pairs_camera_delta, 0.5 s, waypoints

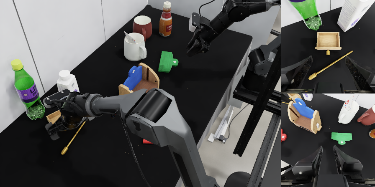R 185 -164 1056, -59 52 63, 11 -72 69, 32. L -237 105 935, -29 33 90, 80 -43 42, 99. Camera 787, 0 -70 -72

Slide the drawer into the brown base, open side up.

R: position x=+0 y=+0 z=+0 grip=+1 | L: position x=-5 y=-12 z=-6 rotation rx=+1.0 ry=-0.6 rz=+0.6 grip=+1
